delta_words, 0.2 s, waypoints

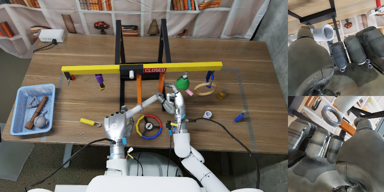R 75 822 504, -82 -6 57, -57 0 -82, 29, tips -55 -141 236, -53 -177 234, -27 -142 137, -6 -144 132, 16 -145 128. L -67 843 385, 16 76 63, -50 -49 71, 31, tips -49 149 227, -48 190 228, -21 153 128, -1 156 123, 20 157 118. Camera 1015, 0 87 50, 100 0 0

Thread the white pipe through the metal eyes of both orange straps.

R left 2 down 1 away 2 tipaway 0 open 3t500499500i500501500 L right 0 tipaway 0 close 18t500500500i500500500m500500500l500500500
